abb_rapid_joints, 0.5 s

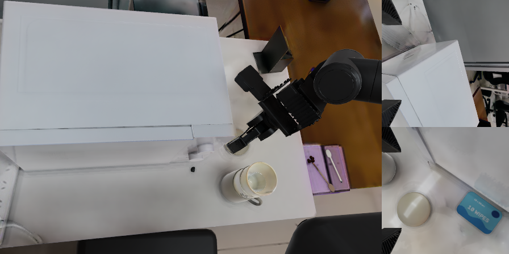R joints 68 -148 -47 -104 -132 46 -21, 371 -128 103, -3 8 -100, 68 -73 -8, 108. L joints 42 28 84 -148 40 68 -61, 265 450 343, 77 -29 -57, -34 -94 1, 108. Camera 123 218 849, 32 -25 -91, 1 -96 27
T_ROB_R: MoveAbsJ [68.2,-148.0,-46.9,-104.5,-131.8,46.0,-21.4], vmax, fine, tool0;
T_ROB_R: g_MoveTo 108.0;
T_ROB_L: MoveAbsJ [41.7,28.5,84.0,-147.8,40.2,67.9,-60.7], vmax, fine, tool0;
T_ROB_L: g_MoveTo 108.0;

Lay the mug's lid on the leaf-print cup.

T_ROB_R: MoveAbsJ [75.0,-150.6,-43.4,-98.2,-133.5,40.6,-26.6], vmax, fine, tool0;
T_ROB_R: g_MoveTo 107.8;
